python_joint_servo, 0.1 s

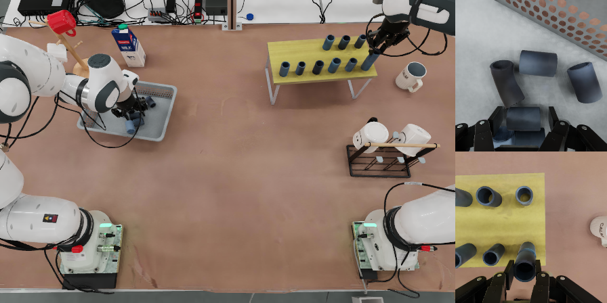R joints 6 10 -4 -109 1 120 -2, 599 -504 261, 1 -2 -100, 7 -100 2, 33. L joints -5 22 -6 -138 9 160 -37, 476 428 16, 0 0 -100, 30 -95 0, 66. Camera -91 18 1046, 36 1 -93, 0 -100 -1
right.servo_j([0.105, 0.183, -0.068, -1.911, 0.016, 2.094, -0.033])
right.gripper.move(0.033)
left.servo_j([-0.090, 0.384, -0.110, -2.416, 0.162, 2.785, -0.638])
left.gripper.move(0.066)

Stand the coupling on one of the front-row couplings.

right.gripper.move(0.000)
left.servo_j([-0.089, 0.378, -0.110, -2.424, 0.162, 2.783, -0.637])
